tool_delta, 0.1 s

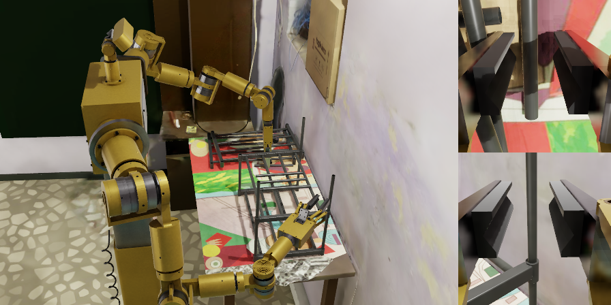R 312 1104 1323, 57 0 82, 82 0 -57, 26. L 181 1402 1962, 4 100 0, 1 0 -100, 27. Camera 1426, 0 56 83, 100 0 0

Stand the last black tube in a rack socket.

R498498501500500500502 L501501503499498500501
